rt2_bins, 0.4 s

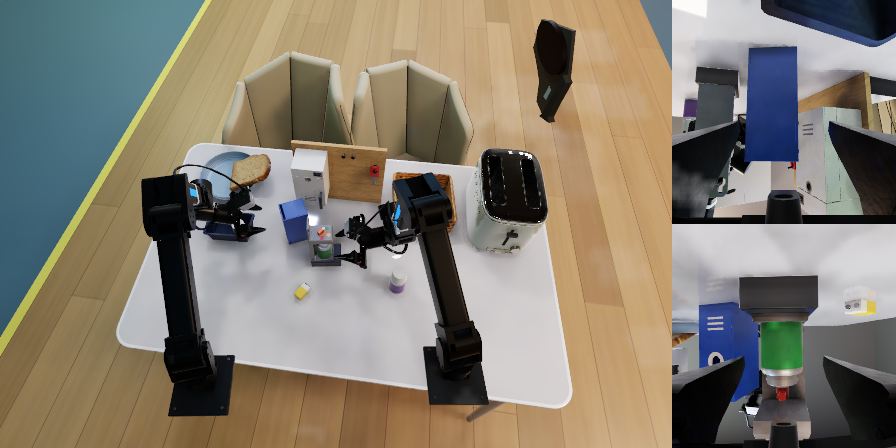R 381 -36 76, 5 92 -40, -100 6 2, 72. L 468 197 110, 17 -81 -57, 98 20 0, 75. Camera -191 -28 1101, 54 0 -84, -4 -100 -3

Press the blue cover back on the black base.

0 128 120 146 140 127 128 0 124 109 130 112 126 133 0
